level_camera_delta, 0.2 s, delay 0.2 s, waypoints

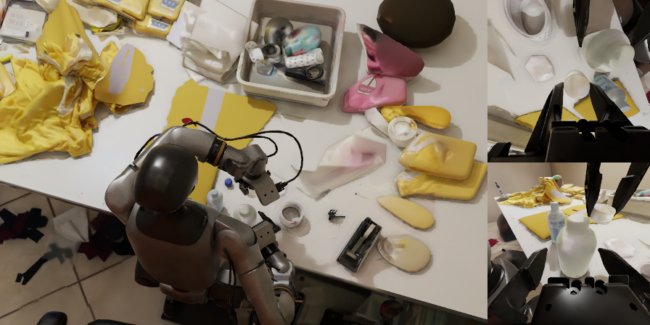R 9 1499 564, -51 27 82, 85 1 52, 80. L 20 1458 643, -2 100 -3, -84 -3 -54, 36. Camera 1559, 0 90 44, 100 0 0

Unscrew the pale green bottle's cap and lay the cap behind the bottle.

R528478460503501500501 L504576512504500500486
